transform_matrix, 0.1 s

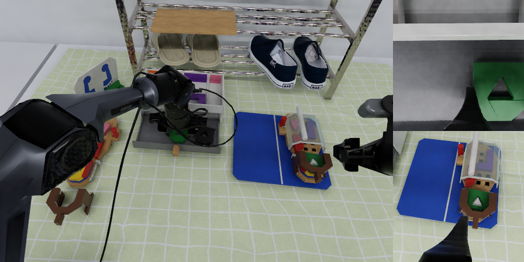R 270 -277 201, 65 6 -76, 8 -100 0, 65. L 428 75 34, 24 1 -97, -3 -100 -2, 51. Camera -20 18 579, 64 1 -77, 5 -100 2
right matrix: 0.757 0.084 0.647 0.270 0.061 -0.996 0.059 -0.277 0.650 -0.005 -0.760 0.201; gripper: 0.065
left matrix: 0.969 -0.029 0.244 0.428 -0.032 -0.999 0.010 0.075 0.244 -0.018 -0.970 0.034; gripper: 0.051

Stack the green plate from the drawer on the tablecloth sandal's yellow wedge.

right matrix: 0.758 0.084 0.647 0.270 0.060 -0.996 0.059 -0.277 0.650 -0.005 -0.760 0.201; gripper: 0.066
left matrix: 0.972 -0.027 0.234 0.426 -0.031 -0.999 0.009 0.085 0.233 -0.016 -0.972 0.067; gripper: 0.011
